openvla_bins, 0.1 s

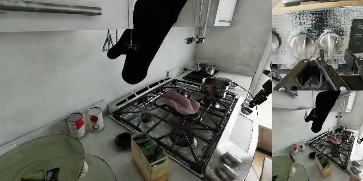R 692 83 789, -26 75 61, -67 32 -67, 42. Camera 503, -1 -90 -43

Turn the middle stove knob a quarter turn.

128 130 129 128 128 128 121
